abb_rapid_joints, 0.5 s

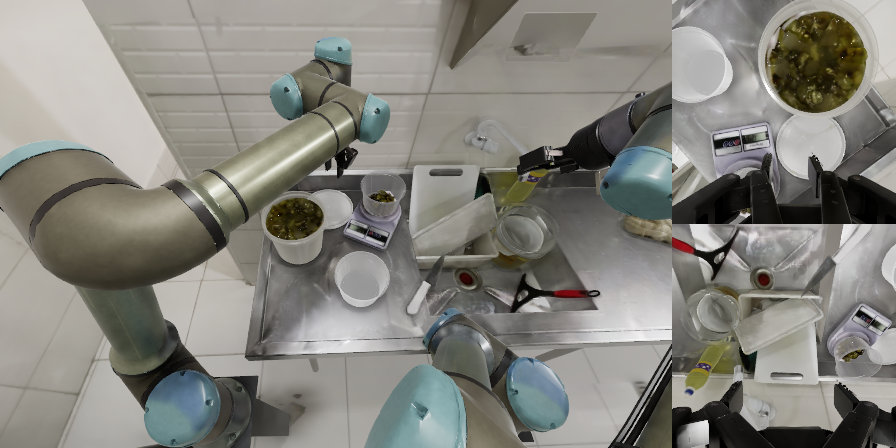R joints 44 -127 110 -96 -70 -42, 378 -392 428, 50 -1 -86, -1 100 -2, 88. L joints 50 -73 76 -94 -91 0, 557 33 280, -1 0 -100, 63 78 0, 38. Camera -50 52 828, 60 -2 -80, -3 -100 0
T_ROB_R: MoveAbsJ [44.2,-127.5,110.5,-96.5,-69.5,-41.7], vmax, fine, tool0;
T_ROB_R: g_MoveTo 87.6;
T_ROB_L: MoveAbsJ [49.9,-72.7,76.1,-93.8,-90.6,-0.2], vmax, fine, tool0;
T_ROB_L: g_MoveTo 38.3;

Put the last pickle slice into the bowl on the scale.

T_ROB_L: MoveAbsJ [54.2,-78.0,96.0,-108.6,-90.6,4.8], vmax, fine, tool0;
T_ROB_L: g_MoveTo 37.4;
